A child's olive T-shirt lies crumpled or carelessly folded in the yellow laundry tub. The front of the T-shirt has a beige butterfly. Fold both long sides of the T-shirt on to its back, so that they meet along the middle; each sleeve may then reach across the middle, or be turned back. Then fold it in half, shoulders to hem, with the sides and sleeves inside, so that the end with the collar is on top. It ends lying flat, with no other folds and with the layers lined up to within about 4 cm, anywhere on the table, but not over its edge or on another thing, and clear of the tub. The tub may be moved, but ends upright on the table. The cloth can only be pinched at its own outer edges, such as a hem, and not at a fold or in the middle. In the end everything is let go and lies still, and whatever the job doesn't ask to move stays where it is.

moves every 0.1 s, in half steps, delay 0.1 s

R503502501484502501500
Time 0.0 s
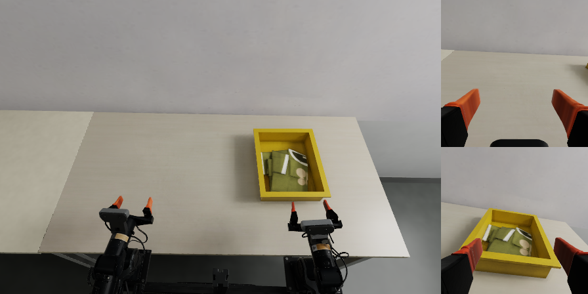C555 R577700326503510599598482499100 L428709334509523597599493492100

R504504505467504503500
R505500509455506505500
R506498511451506506500
R505496515449506507500
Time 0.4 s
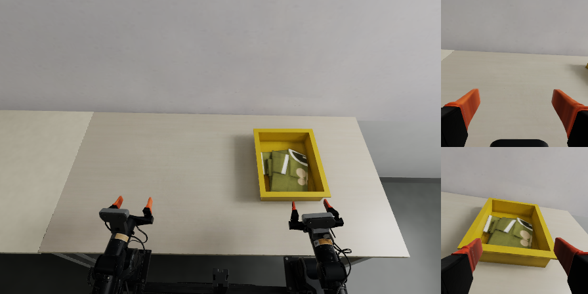C555 R577700327504530595599485501100 L428709334509523597599493492100

R505496520449508507500
R504494528449508505500
R504492535449510507500
R504488549449510507500
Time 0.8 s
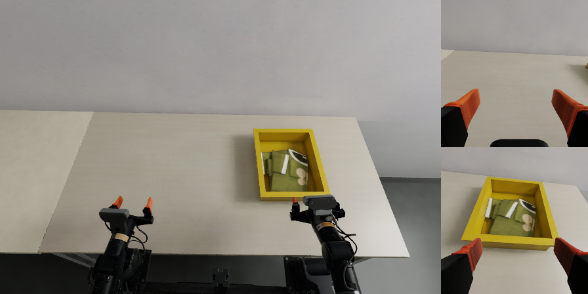C555 R577699330505553584599489501100 L428709334509523597599493492100

R505488562449508507500
R501494576456506507500
R497500582460506507500
R499504583464506506500
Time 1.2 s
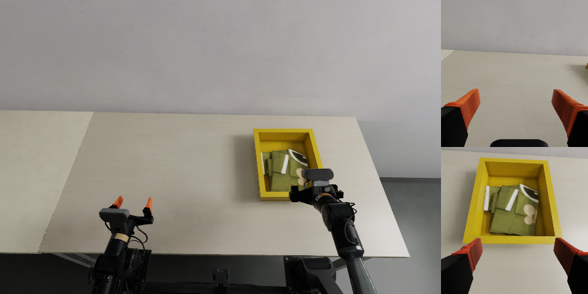C555 R577697341505574567600493500100 L428709334509523597599493492100

R501510582470506506500
R500514580477504506500
R500518572481504507500
R502512554487504505500
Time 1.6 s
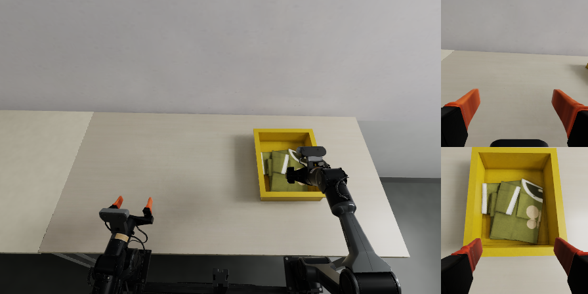C555 R577699355504585553600496498100 L428709334509523597599493492100

R502512544489502504500
R502514537491502503500
R503514533492502503500
R504512528494502502500
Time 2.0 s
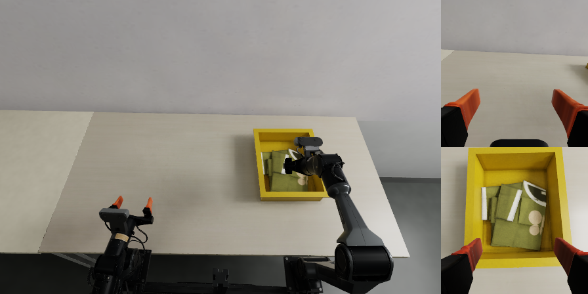C555 R577702363503588548600498497100 L428709334509523597599493492100

R504510524
R503508522496502501500
R503506520
R503506520496502501500
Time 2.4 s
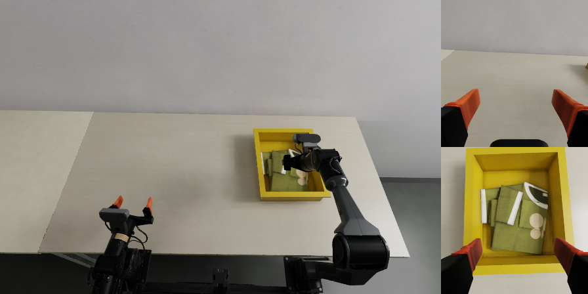C555 R577703367502588547600499497100 L428709334509523597599493492100

R503508520
R503506514
R505504507
R504502505
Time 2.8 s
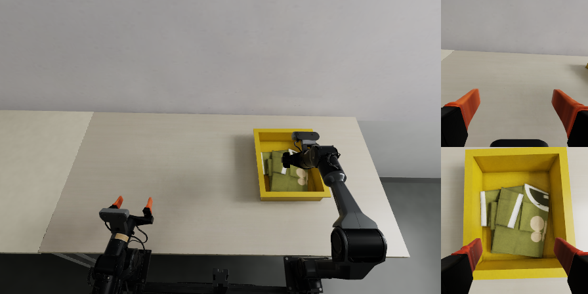C555 R576704369502589546600499497100 L428709334509523597599493492100

R503502503
R503502503
R503502503
R503502501
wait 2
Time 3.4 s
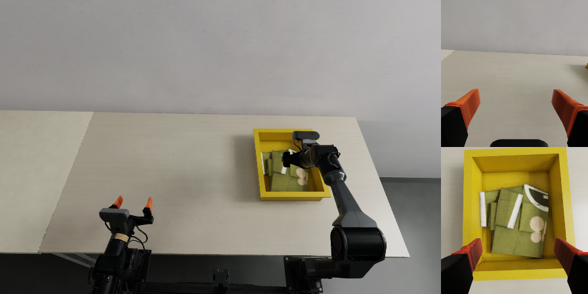C555 R577704369502589545600499497100 L428709334509523597599493492100

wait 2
R488524515490498514477
R476548527483494529477
R467562539480492541464
R460564544482490546475
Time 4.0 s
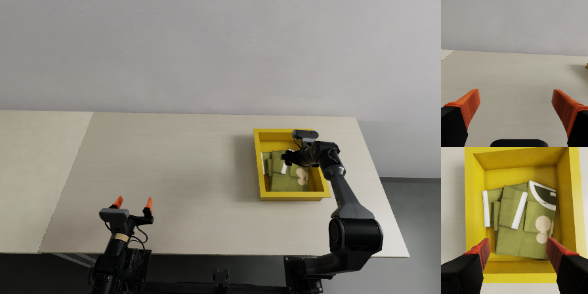C555 R575709372494592540600509496072 L428709334509523597599493492100

R463554547489492546467
R470548547494494544478
R472554541497496528481
R471564538501496515490
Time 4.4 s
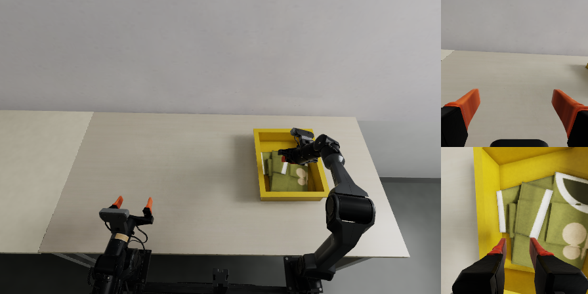C555 R570719380469590532594534497031 L428709334509523597599493492100

R472568535503498503495
R473572539504498499492
R470576536504498499492
R473570531
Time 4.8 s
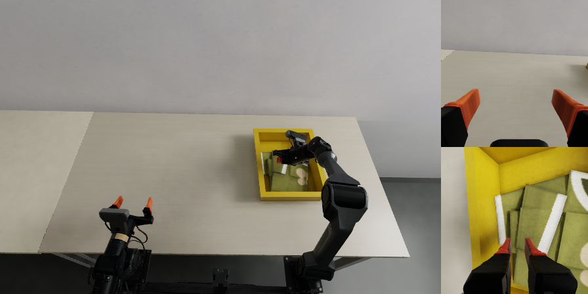C555 R566731385465588531593538496018 L428709334509523597599493492100

R482542521
R489518510
R463504504
R436498503
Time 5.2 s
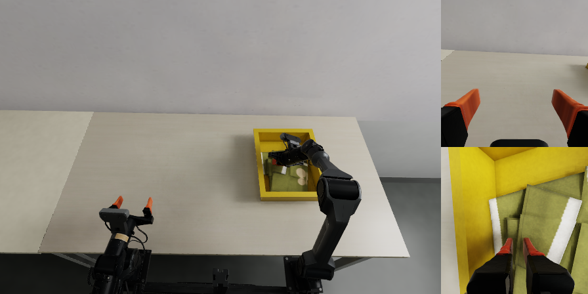C555 R563738388465588532593538497016 L428709334509523597599493492100

R414498502
R409498500
R411498499
R413498500
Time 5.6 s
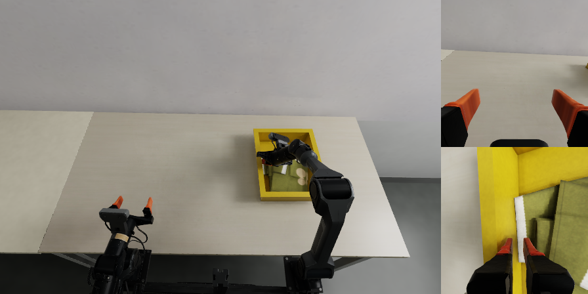C555 R551738389465588532592538497016 L428709334509523597599493492100

R403496500
R382494496
R375494495
R377494494
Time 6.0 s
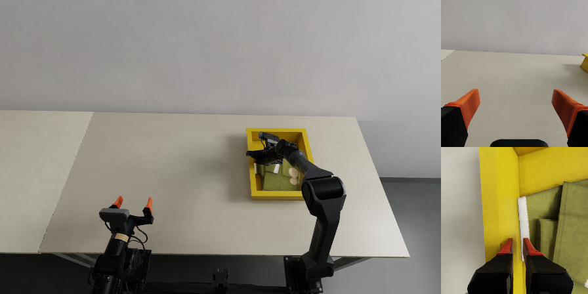C555 R540738390468589533593536495015 L428709334509523597599493492100

R381494493
R383494492
R384494494
R383494492
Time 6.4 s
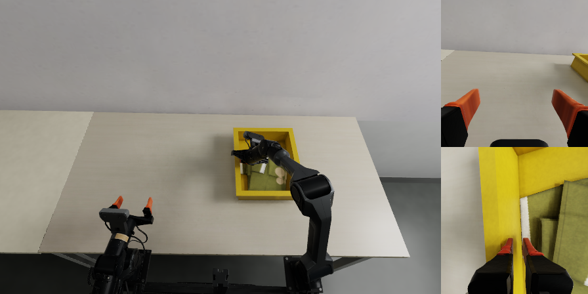C555 R525737390468589532593535495015 L428709334509523597599493492100

R383492492
R382492490
R382492488
R383492486
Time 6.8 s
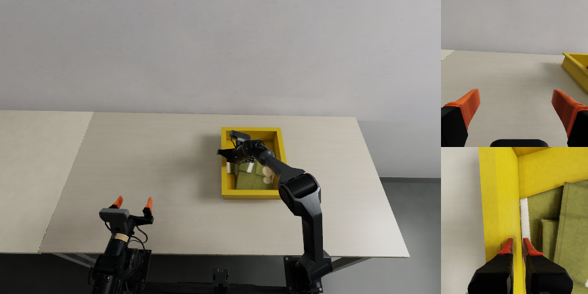C555 R511738392469589533594535495015 L428709334509523597599493492100

R381492486
R380492484
R380492484
R380492483
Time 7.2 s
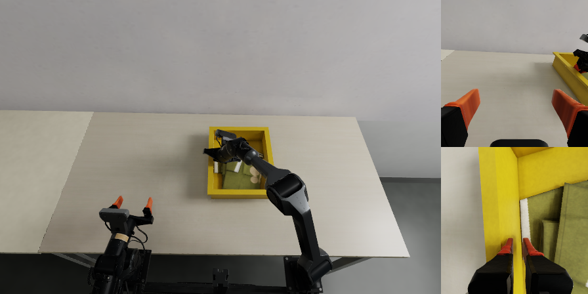C555 R497737393469589533594534495015 L428709334509523597599493492100

R377492481501496504500
R376492479501494504500
R376492479506494504500
R376492477509494507500
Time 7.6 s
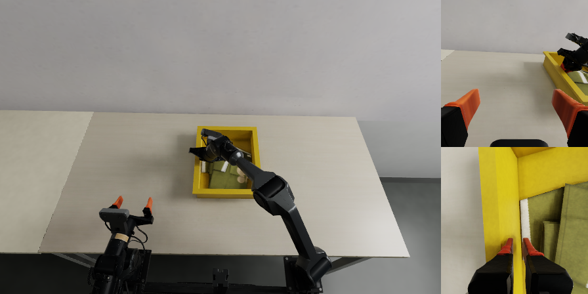C555 R481738394470590533594534494015 L428709334509523597599493492100

R376492477510494509500
R374492478517494518500
R373492476521494524500
R400490475517494519500
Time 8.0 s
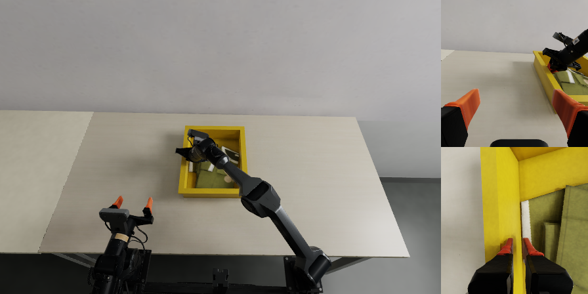C555 R468738394467587537593537496015 L428709334509523597599493492100

R424486478514492516500
R444484479508492512500
R485478486505504502500
R516470492501514496500
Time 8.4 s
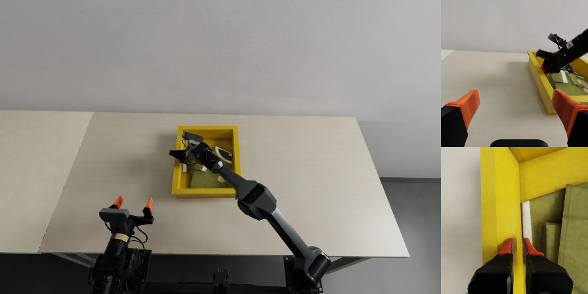C555 R462739394464584541591541497015 L428709334509523597599493492100

R543464496499522490505
R568458506497528484505
R583460514498532482515
R589466518498534482513
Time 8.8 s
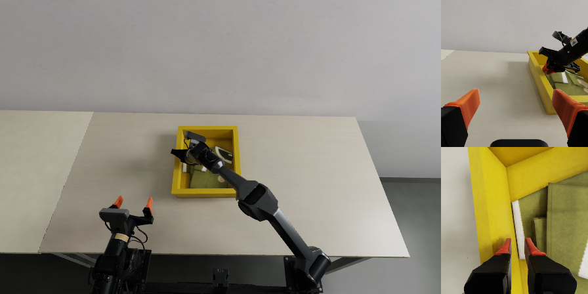C555 R468736392473587542592536485022 L428709334509523597599493492100

R565470516500524487507
R557482512500520487500
R552492509500518489500
R550492510500518489500
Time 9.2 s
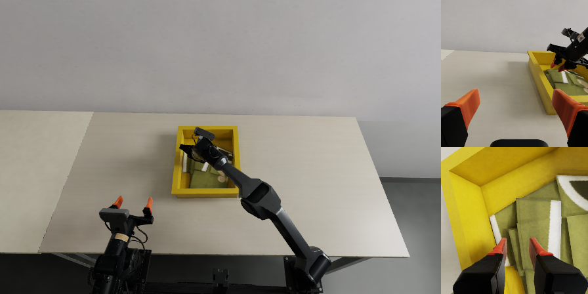C555 R478734395486589543592528471032 L428709334509523597599493492100

R546492510503518490500
R539492508503514490500
R530494507502512493500
R525494504502508493500
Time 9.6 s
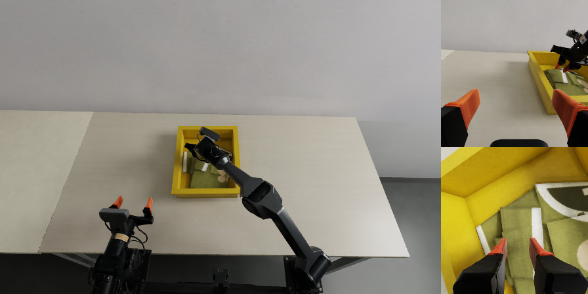C555 R485735396494590544590524463032 L428709334509523597599493492100

R525494504502508495500
R523496505502508495500
R523496507502508495500
R519492506502506495500
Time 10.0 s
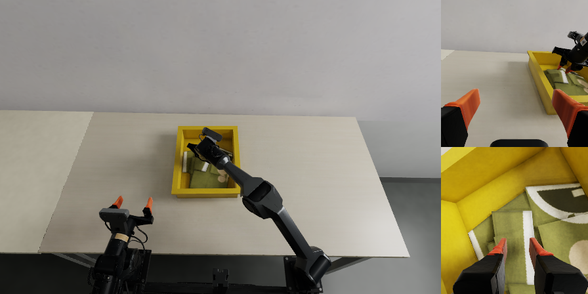C555 R487737396498590543589521459032 L428709334509523597599493492100

R516492503502504495500
R511490502
R508490504
R507490502
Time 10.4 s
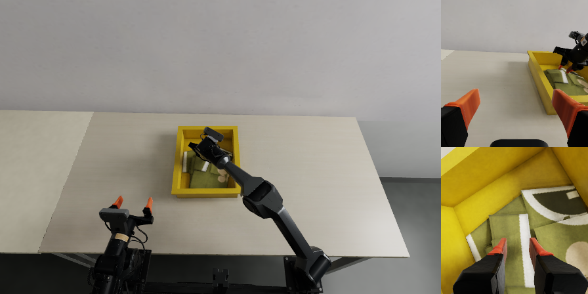C555 R489737397500590543588520457032 L428709334509523597599493492100

R505490502
R505490502
R505492502
R503492501
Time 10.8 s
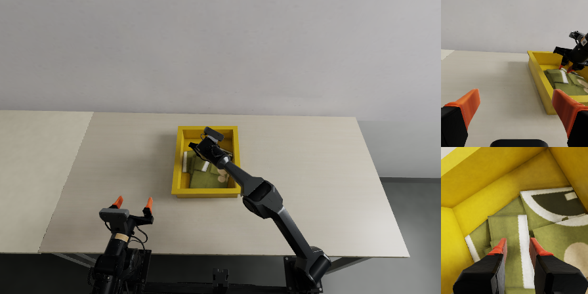C555 R490736397502590544588520457032 L428709334509523597599493492100

R500492500
R500494500
R500496500
R498496501
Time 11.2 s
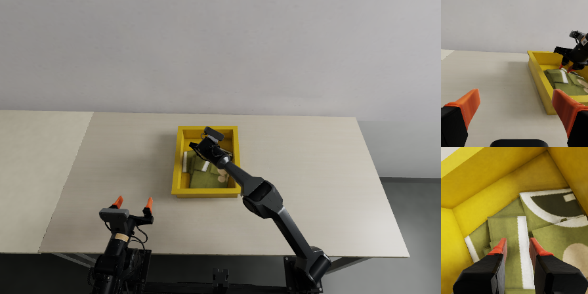C555 R490736397502590544588519457032 L428709334509523597599493492100

hold
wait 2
R508510497509492489500
R515522495514484474500
R511522496513484476500
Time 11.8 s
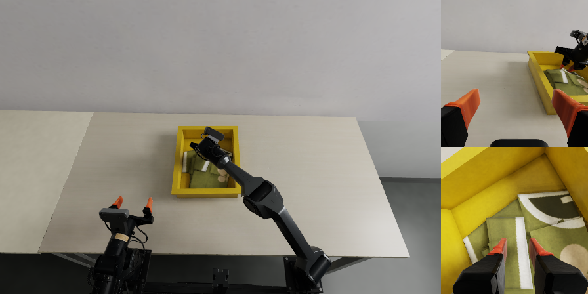C555 R492736397505589546589517458032 L428709334509523597599493492100

R499516498510488486500
R490522508505494496500
R489532518
R491528518
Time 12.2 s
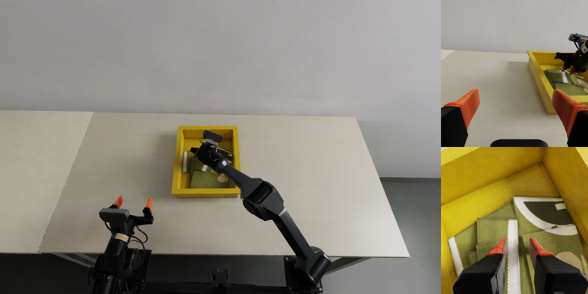C555 R493739397510586550593510464032 L428709334509523597599493492100

R496526512
R498518507
R496514508
R496512506501498502467
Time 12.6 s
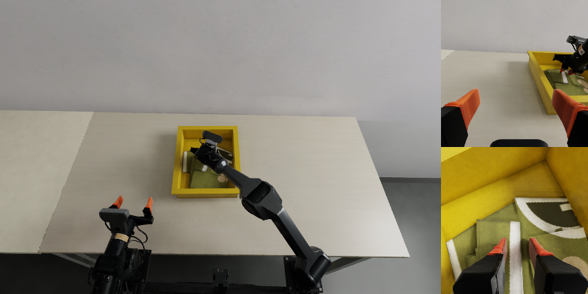C555 R493741398510586550593510464032 L428709334509523597599493492100

R496512506501498502467
R498512505501498502482
R501510502500498500489
R500508500500498500489
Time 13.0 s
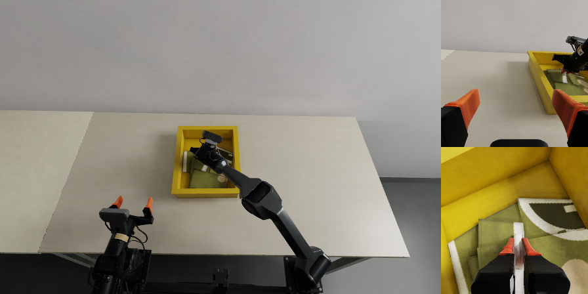C555 R492741399508586551593512465011 L428709334509523597599493492100

R501506497499500498489
R508460499508492487490
R513416500517484475490
R518376498523478469490
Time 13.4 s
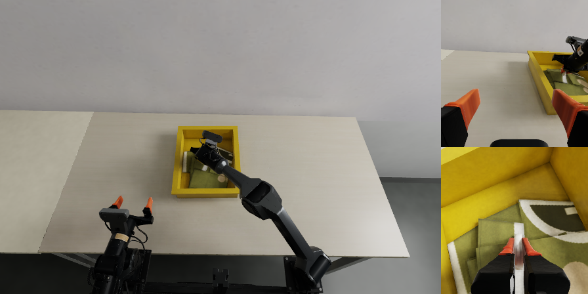C555 R493740400509584553594510467011 L428709334509523597599493492100

R524346496525478468490
R526338491522484484490
R532340489517490500490
R540346488515496512490
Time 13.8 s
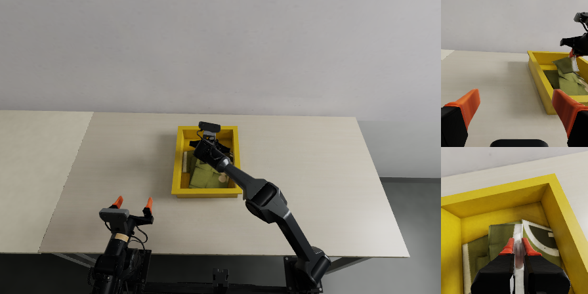C555 R495718400512575565598502479011 L428709334509523597599493492100

R550350491513498514490
R562356489510496516490
R568362487507496514490
R578368486506494513490
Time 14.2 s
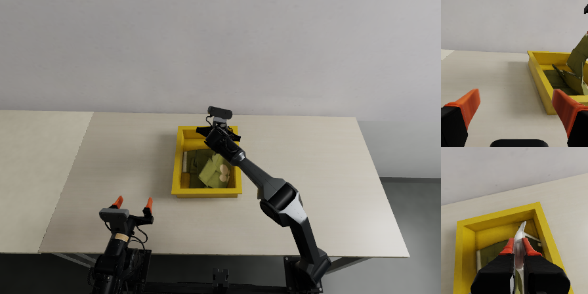C555 R503694400505571570598511481011 L428709334509523597599493492100

R583372484506494511490
R562410485503496508490
R538444487
R513470489
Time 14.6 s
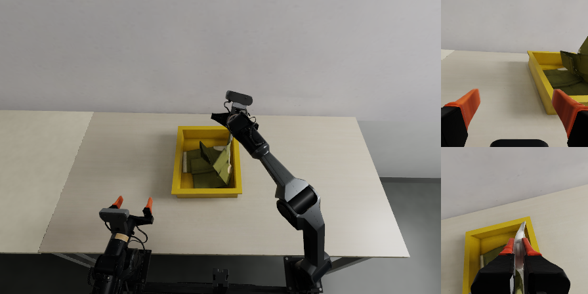C555 R515677399500569572597518483011 L428709334509523597599493492100

R500482489
R501482491
R502482493
R502482493
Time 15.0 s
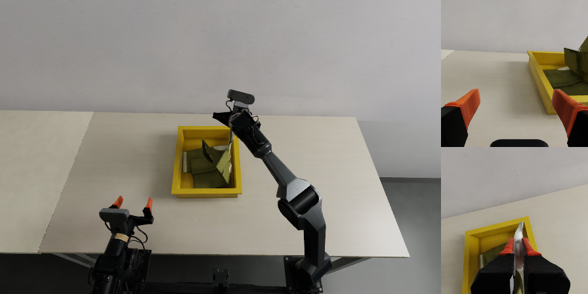C555 R516676399500570572597517483011 L428709334509523597599493492100

R501482491
R502484493
R501486496
R499492498
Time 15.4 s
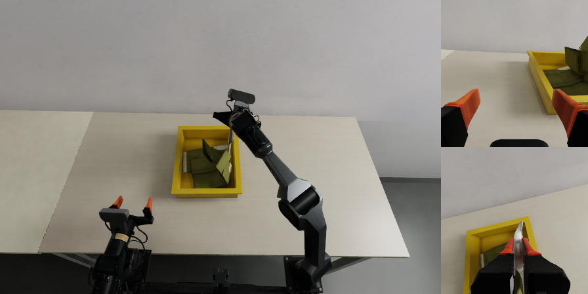C555 R516675398499570572597518484011 L428709334509523597599493492100

hold
hold
hold
hold
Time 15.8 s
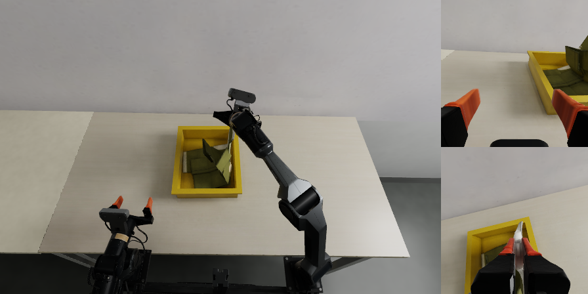C555 R516674398499569572597518484011 L428709334509523597599493492100

R528492496499502498490
R557482495
R578478494501506496490
R589480494501506496490
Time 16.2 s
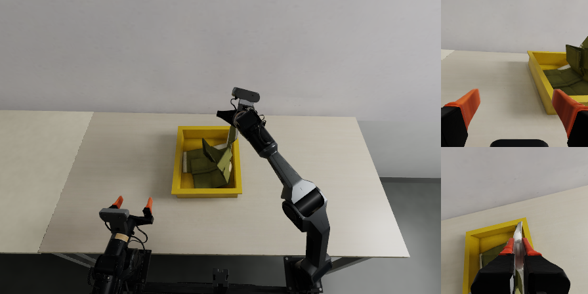C555 R523671397500569572597518482011 L428709334509523597599493492100

R587482495501506496490
R585484496501506496490
R584490498501506497490
R584498498501504496490
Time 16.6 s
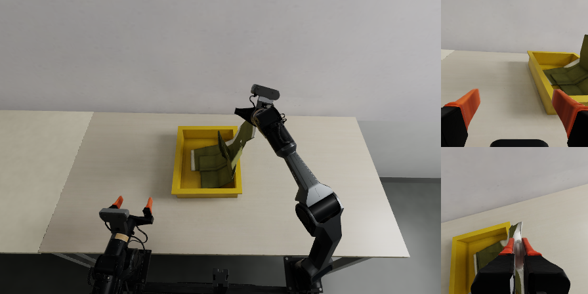C555 R536668396505570571596515478011 L428709334509523597599493492100

R582502499501504496490
R582510499500506494490
R582516499497506492490
R582520499497506492490
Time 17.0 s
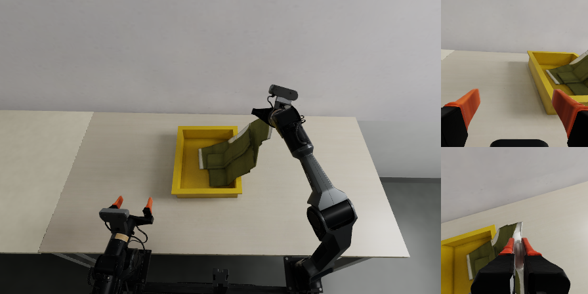C555 R551668394510571570596512474011 L428709334509523597599493492100

R584526498495506493490
R582528497497506492490
R582530497497506492490
R580530498497506492490
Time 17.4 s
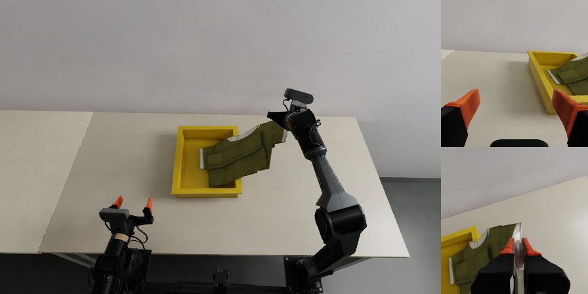C555 R565672393516573567595507470011 L428709334509523597599493492100

R582532499497506491490
R582532499497506491490
R580536500497506492490
R580540498498506494490
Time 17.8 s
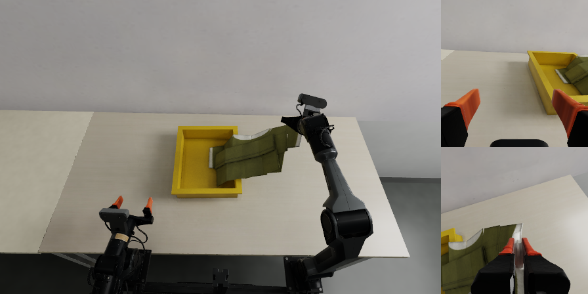C555 R581678391523574563594501465011 L428709334509523597599493492100

R576542499498506494490
R573546498499506496490
R573548498499506498490
R571550498500506500490
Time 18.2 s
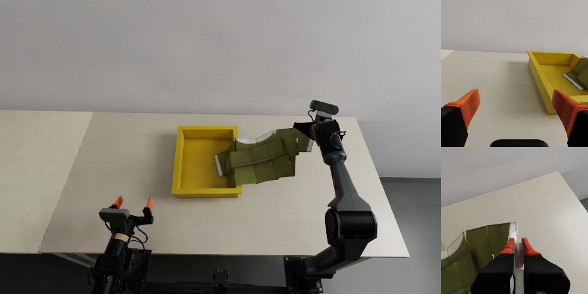C555 R592684390526575561592498462011 L428709334509523597599493492100

R571552498503508501490
R570554501503508501490
R568558500501506502490
R568560500500506500490
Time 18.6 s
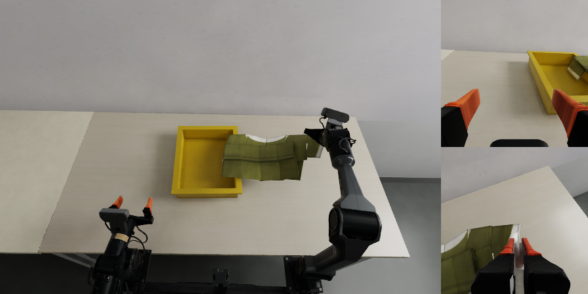C555 R604692388529575559590499457011 L428709334509523597599493492100

R568568500498506501490
R566572502498506501490
R566572500499506503490
R566572500499508503490
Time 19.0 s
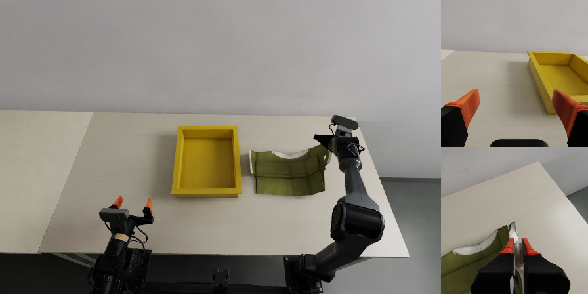C555 R615700387531576558589499454011 L428709334509523597599493492100

R565572499499508503490
R564574497498508501490
R566574494496508501490
R566574494496508501490
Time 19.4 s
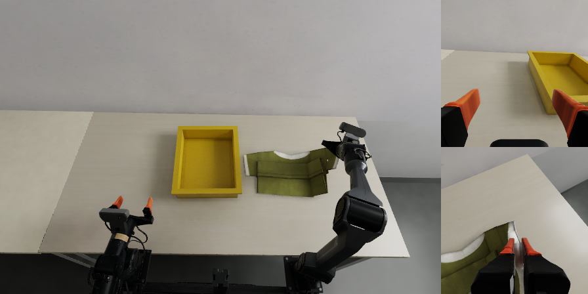C555 R626710385533576555586499450011 L428709334509523597599493492100

R565574492496508499490
R564576490496510499490
R562576489495512498490
R563576487494512496490
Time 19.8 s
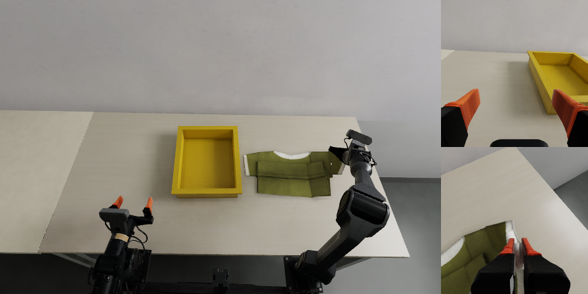C555 R637720383536578551584497445011 L428709334509523597599493492100

R564576484494514496490
R566574483492512496490
R566574481492514496490
R567572481495514498490
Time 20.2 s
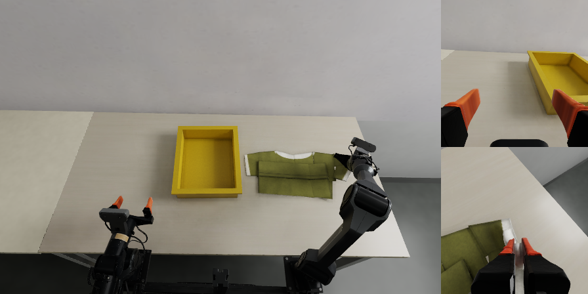C555 R647731380542579545579492440011 L428709334509523597599493492100

R567566485497514497490
R568562483497512499490
R569560480497510503490
R569560478498510505490
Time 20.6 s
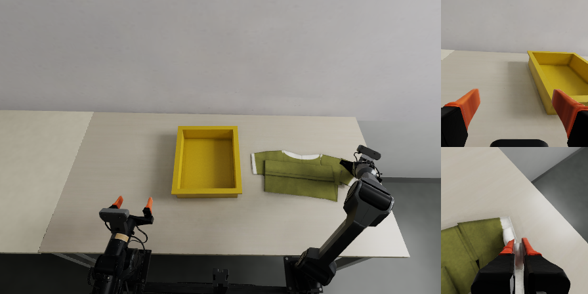C555 R658741376546580538575488435011 L428709334509523597599493492100

R550546485498508505490
R529534492499506504490
R512522498
R506516500
